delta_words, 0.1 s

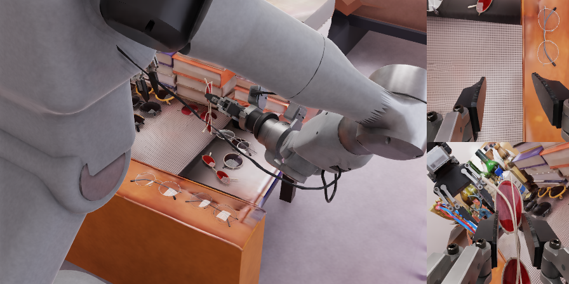R -2 657 980, -66 9 75, 58 69 43, 25. L -156 688 1043, 21 94 -26, -40 -16 -90, 44. Camera 864, 0 63 78, 100 -1 0

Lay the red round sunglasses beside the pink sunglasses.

R left 2 up 30 near 10 tipaway 7 cw 7 tipleft 11 close 15 L right 29 up 19 near 30 tipnear 11 ccw 5 tipright 8 close 1
